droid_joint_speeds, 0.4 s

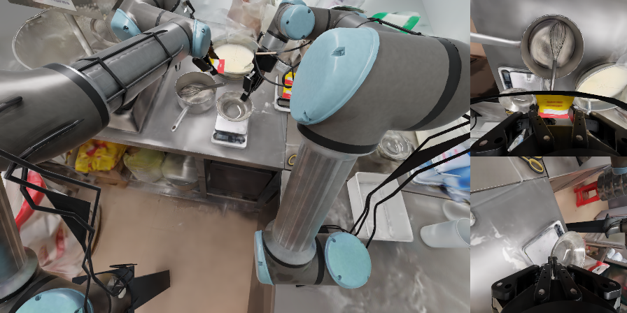R joints 78 -61 85 -84 -69 -58, 562 -193 117, -38 45 -81, -52 62 59, 4. L joints 59 -55 73 -121 -123 68, 648 -96 189, -13 -56 -82, 98 -22 0, 58. Camera 57 -2 740, 40 -16 -90, -18 -98 10

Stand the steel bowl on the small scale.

[0.01, 0.07, 0.11, -0.18, 0.01, 0.01, 1.00, 0.00, 0.00, 0.00, 0.00, 0.00, 0.00, 0.78]
